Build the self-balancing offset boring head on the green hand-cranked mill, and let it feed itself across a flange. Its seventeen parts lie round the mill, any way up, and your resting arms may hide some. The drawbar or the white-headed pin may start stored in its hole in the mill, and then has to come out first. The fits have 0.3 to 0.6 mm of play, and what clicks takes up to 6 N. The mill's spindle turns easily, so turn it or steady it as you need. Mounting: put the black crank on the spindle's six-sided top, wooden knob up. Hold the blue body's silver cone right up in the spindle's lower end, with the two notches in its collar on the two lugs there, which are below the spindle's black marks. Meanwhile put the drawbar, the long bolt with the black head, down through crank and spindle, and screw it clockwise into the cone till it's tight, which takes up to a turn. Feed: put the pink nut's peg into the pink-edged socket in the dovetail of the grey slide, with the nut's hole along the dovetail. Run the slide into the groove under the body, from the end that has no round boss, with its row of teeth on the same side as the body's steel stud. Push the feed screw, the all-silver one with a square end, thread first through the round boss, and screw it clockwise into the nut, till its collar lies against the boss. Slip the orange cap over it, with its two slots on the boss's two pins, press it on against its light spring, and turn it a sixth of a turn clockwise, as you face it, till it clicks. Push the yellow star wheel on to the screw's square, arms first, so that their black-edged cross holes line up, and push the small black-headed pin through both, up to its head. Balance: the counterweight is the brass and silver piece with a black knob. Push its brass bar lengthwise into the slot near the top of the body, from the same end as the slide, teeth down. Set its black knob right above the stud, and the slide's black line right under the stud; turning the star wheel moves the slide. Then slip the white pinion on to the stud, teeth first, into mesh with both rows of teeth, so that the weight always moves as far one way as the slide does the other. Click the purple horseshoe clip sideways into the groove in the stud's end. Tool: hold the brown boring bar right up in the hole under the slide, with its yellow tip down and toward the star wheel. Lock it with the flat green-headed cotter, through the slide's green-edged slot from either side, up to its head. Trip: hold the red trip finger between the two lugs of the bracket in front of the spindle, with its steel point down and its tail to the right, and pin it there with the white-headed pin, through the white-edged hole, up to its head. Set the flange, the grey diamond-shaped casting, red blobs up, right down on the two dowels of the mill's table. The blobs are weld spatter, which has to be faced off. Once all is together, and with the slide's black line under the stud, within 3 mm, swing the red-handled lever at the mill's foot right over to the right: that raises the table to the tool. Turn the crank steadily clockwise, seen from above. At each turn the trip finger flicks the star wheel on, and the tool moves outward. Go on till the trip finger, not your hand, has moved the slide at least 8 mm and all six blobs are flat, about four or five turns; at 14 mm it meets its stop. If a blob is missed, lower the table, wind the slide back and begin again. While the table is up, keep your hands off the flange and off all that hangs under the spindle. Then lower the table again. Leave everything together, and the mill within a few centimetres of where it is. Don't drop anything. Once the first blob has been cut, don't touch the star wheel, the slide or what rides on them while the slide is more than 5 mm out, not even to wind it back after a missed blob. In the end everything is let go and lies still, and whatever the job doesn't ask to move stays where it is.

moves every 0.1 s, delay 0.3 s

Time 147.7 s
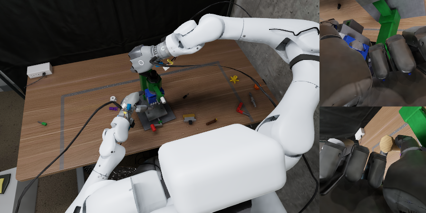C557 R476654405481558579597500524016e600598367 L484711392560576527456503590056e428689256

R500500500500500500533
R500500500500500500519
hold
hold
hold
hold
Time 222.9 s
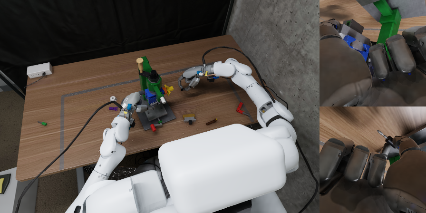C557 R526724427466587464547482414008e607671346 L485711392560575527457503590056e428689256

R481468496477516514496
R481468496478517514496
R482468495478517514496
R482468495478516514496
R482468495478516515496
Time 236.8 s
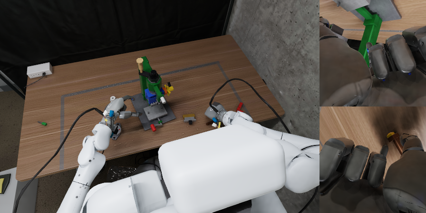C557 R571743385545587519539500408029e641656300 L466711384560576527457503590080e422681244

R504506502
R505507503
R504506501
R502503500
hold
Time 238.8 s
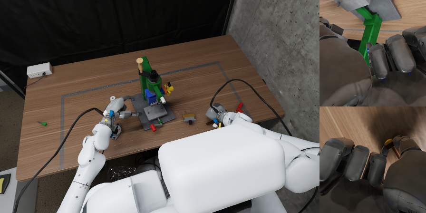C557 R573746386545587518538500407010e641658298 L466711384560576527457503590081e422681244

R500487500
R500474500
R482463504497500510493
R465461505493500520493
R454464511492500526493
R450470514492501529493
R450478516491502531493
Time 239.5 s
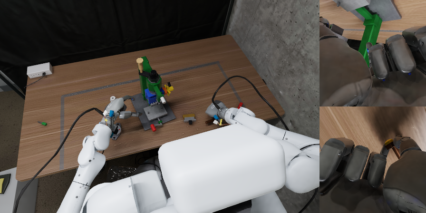C557 R565736385532594510537497407010e641657299 L466711384560576527457503590081e422681244

R450483515490502531493
R449490513490501530493
R447493512489501530493
R447499510488501531493
R446502510489501531493
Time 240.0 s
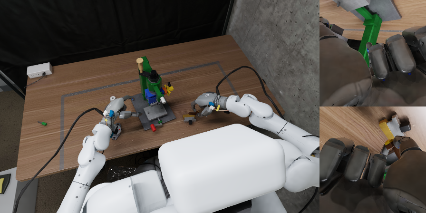C557 R539727388479597491537499407010e636666302 L466711384560576527457503590081e422681244

R445507508488501531493
R443509508487501531493
R447512508489501528493
R451513509490501525493
R460508512494500516493
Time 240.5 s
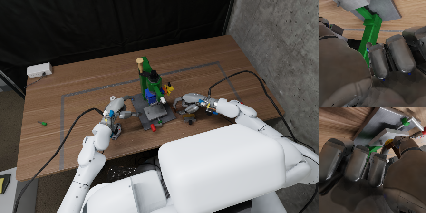C557 R512728391432568473536499407010e620683309 L466711384560576527457503590081e422681244

R467503515497500507493
R474497517
R477496516
R486498510
R495497505
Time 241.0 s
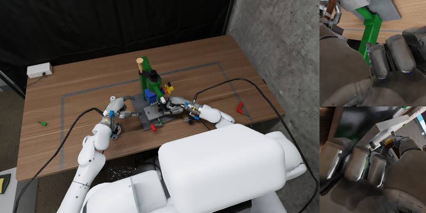C557 R494732396418548468536499407010e601693317 L466711384560576527457503590081e422681244

R500499502
hold
R501499502
R500498501
R500498501
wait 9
R501498501501500499493
R501495501501500498493
R501494501
R501494499
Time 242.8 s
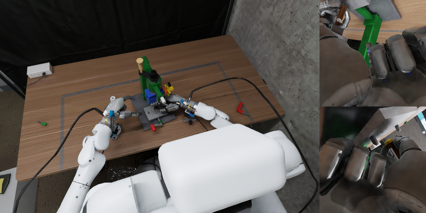C557 R490731398418548468536499407010e598694320 L466711384560576527457503590081e422681244

R501494499
R501493499
R500494500
R500494500
R500494500
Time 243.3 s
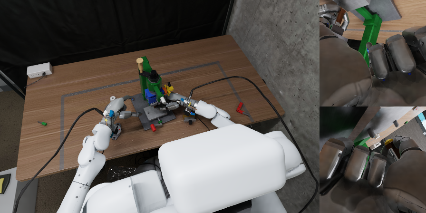C557 R490728398419549468536499407010e599693319 L466711384560576527457503590081e422681244

R500494500
R500494500
R501494500
R500495500
R500496501
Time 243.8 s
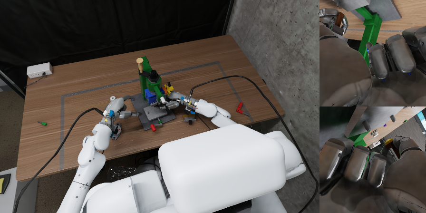C557 R490725398419549468536499407010e601693318 L466711384560576527457503590081e422681244

R499496501
R499494501
R499493502501500501493
R499493502
R499493502
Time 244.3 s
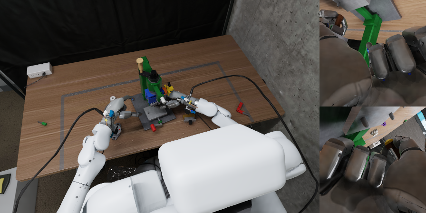C557 R490724398419550468536498407010e601693318 L466711384560576527457503590081e421681244

R499494502
R499494502
R499494502
R499494502
R499494502
R499494502
R500500500500500500493
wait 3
R500501500 L488503499500502506500
R500502499 L475506498500504512500
L452511497500506522488
L438515496500508528488
L429517495500508531486
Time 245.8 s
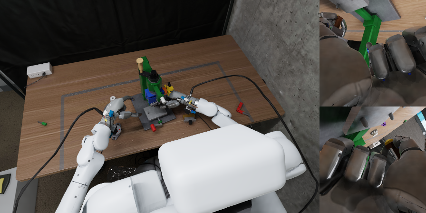C557 R491724398419550468536499407010e601693318 L463712383555580525459499591081e418677244

L428518494499508532492
L428517494499508532488
L429516495499509531492
L430517494499509531488
L430517494499509531493
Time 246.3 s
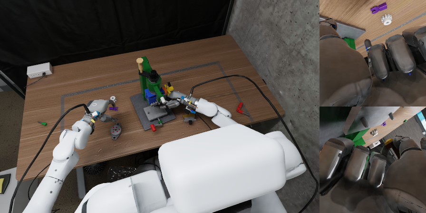C557 R491724398419549468536499407010e601693318 L431720381510597520479482596057e406662246

L431518493499509531489e496492503
L431520492499509530492e500501501
L432518494500508529490
L431515495500508530494
L433518494500508530500
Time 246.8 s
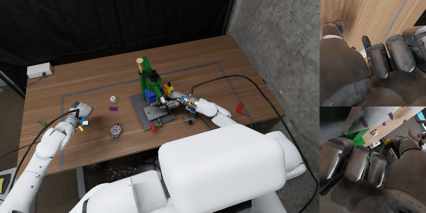C557 R491724398419549468536499407010e601693318 L393730377455587523511480597034e401652249

L433519493499508530500e503513504
L435520492499508529500e506520505
L436519494500507527500
L450515495500505521500
L464512496500504515500
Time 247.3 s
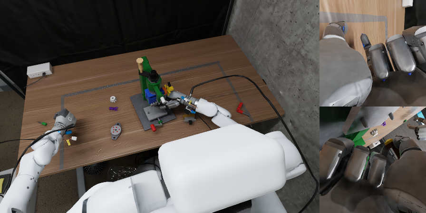C557 R490724398419549468536499407010e601693318 L363737375423556532533491594029e401654251

L483505500501502507500
L493502500
L500499502
hold
hold
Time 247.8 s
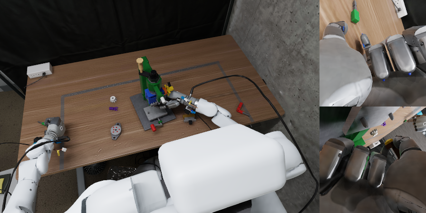C557 R490724398419549468536499407010e601693318 L348742373415537537540500592029e403660254

hold
L494502508500498500500
L488506514499497500500
L485506516500496500500
L487503515501497500500
L490503513500498500500
L494502507
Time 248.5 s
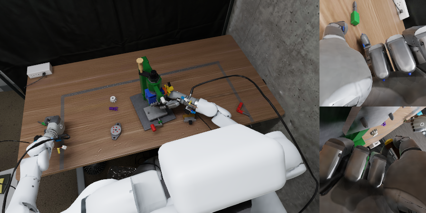C557 R490724398419549468536499407010e601693318 L344744377414537534537500593029e404663258

L495501505
L494503503
L493504503
L495502503
L495501503
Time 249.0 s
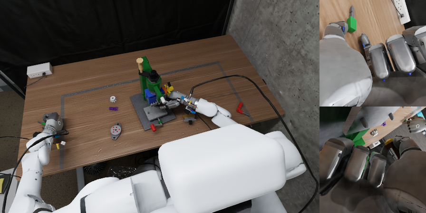C557 R490724398419549468536499407010e601693318 L341745380413537533535500594029e405666263

L495501503
L494502503
L496501502
L498500502
hold
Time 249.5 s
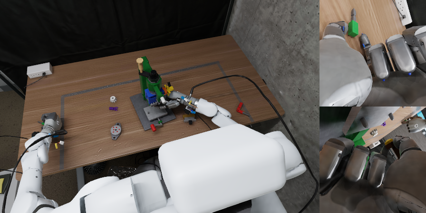C557 R490724398419549468536499407010e601693318 L338746381413537533535501594029e405667266

hold
hold
hold
L500500500500500501471
L500500500500499501471
L500500500500499500494
